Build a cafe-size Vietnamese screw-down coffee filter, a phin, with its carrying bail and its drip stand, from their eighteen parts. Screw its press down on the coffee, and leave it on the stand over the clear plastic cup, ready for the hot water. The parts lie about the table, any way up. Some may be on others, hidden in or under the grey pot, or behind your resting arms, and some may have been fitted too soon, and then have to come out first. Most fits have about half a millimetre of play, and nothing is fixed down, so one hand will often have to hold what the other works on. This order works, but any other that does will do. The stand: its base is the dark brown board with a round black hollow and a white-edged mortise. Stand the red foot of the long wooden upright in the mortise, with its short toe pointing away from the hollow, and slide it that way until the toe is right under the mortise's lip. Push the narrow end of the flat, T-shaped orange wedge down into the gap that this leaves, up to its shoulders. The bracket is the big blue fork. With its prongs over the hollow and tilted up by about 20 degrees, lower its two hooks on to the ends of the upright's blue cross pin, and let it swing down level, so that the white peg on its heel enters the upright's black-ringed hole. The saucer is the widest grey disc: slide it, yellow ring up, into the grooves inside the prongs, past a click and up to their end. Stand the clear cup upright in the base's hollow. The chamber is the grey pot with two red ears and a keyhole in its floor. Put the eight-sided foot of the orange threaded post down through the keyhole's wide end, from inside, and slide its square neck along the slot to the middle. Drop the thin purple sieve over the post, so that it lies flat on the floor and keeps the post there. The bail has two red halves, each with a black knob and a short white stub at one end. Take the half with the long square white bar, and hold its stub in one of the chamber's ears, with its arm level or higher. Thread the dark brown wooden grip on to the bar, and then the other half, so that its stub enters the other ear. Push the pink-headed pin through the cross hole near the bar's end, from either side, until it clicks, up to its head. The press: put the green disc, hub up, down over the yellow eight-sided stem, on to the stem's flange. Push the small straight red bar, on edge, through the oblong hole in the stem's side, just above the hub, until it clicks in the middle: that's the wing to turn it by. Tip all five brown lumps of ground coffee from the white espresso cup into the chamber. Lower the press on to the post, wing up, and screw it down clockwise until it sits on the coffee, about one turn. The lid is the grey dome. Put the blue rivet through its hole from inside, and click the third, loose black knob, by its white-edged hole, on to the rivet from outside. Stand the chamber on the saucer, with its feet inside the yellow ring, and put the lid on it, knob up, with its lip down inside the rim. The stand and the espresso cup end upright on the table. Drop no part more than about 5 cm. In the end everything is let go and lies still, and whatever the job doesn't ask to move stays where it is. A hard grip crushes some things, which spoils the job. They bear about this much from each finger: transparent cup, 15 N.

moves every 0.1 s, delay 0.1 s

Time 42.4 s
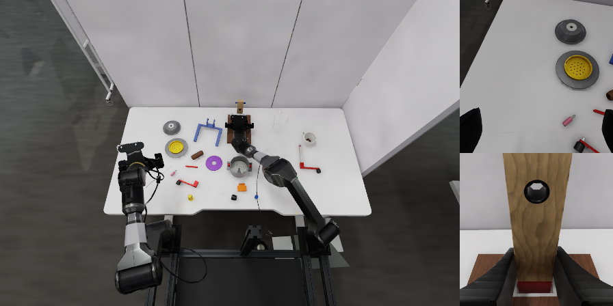C563 R514751439504528596600501495030 L420702349483574565597502523099

R500497505
R499497503
R498497501
R499497501
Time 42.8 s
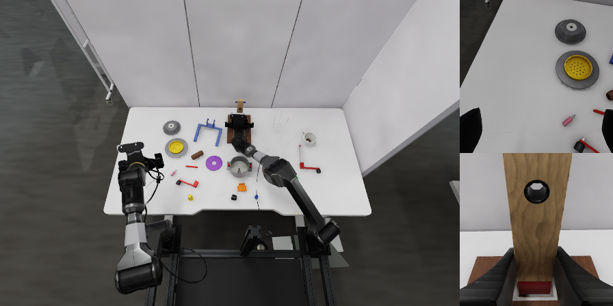C563 R514751440504529596600501495030 L420702349483574565597502523099

R500497502
R500497502
R500497502
R500497502
R500497502
R500497502
R500497502
R500498502
R500498501
R500498501500499500514
R500498501500499500512
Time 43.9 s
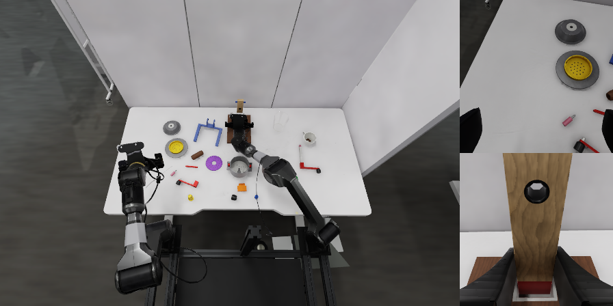C563 R513751440504528596600501495030 L420702349483574565597502523099

R500498501500500500511
R501497501
R502495501
R503495501
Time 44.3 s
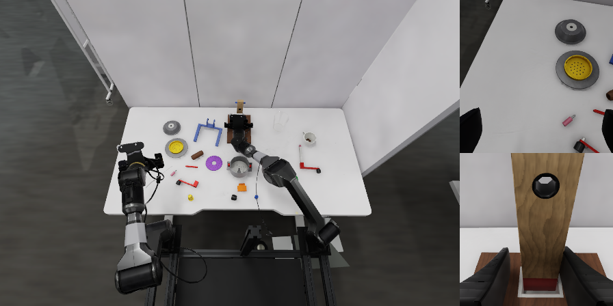C563 R512752440502529596600501497041 L420702349483574565597502523099

R503495500
R503496500
R502496500
R501497500
R501497500
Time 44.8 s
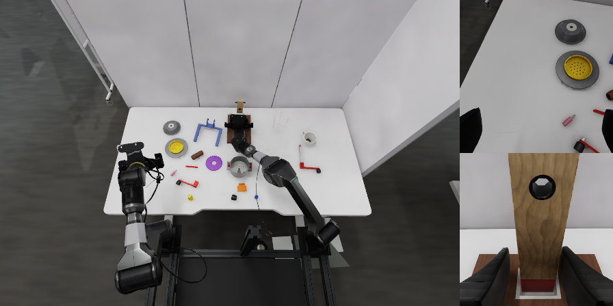C563 R513752440503529596600501496041 L420702349483574565597502523099

R501497500
R500498500
hold
hold
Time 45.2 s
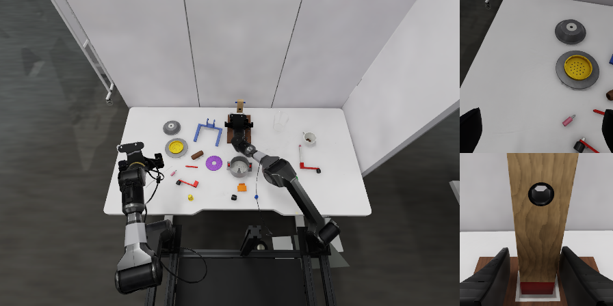C563 R513751440504529596600501496041 L420702349483574565597502523099

hold
R499498490500499500518
R497495481500499500518
R484486471501493498510
